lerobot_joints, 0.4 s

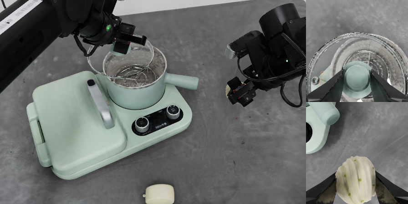R joints 9 76 61 -46 -11 -17, 319 -231 138, 39 20 -90, 47 -88 0, 44. L joints -33 114 113 -50 2 0, 446 22 213, 51 -34 -79, -54 -84 1, 30. Camera -41 33 620, 60 -11 -79, -18 -98 0
{"right_j1.pos": 8.7, "right_j2.pos": 76.1, "right_j3.pos": 60.7, "right_j4.pos": -46.0, "right_j5.pos": -10.8, "right_j6.pos": -16.8, "right_grip.pos": 48, "left_j1.pos": -32.8, "left_j2.pos": 113.9, "left_j3.pos": 112.9, "left_j4.pos": -49.8, "left_j5.pos": 1.5, "left_j6.pos": 0.2, "left_grip.pos": 33}

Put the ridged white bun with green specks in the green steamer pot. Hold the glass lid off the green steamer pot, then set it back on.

{"right_j1.pos": 15.6, "right_j2.pos": 82.7, "right_j3.pos": 71.6, "right_j4.pos": -50.5, "right_j5.pos": -7.8, "right_j6.pos": -10.8, "right_grip.pos": 0, "left_j1.pos": -27.5, "left_j2.pos": 107.9, "left_j3.pos": 106.1, "left_j4.pos": -47.8, "left_j5.pos": 0.4, "left_j6.pos": -0.6, "left_grip.pos": 0}
